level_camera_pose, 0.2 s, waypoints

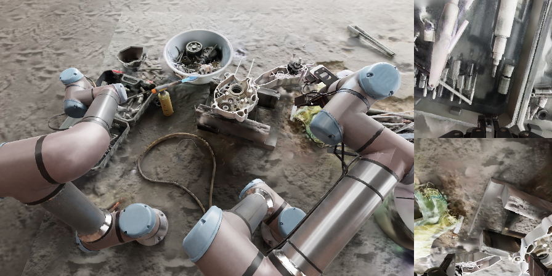R 356 609 473, -1 87 49, -100 -1 1, 88. L -492 904 604, 13 99 -2, 16 0 99, 9. Camera 1028, -1 87 49, 100 1 0
R589652368499587549400499501088 L377726401513599498516500599009

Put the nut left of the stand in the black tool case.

L377727401513599498517500599000
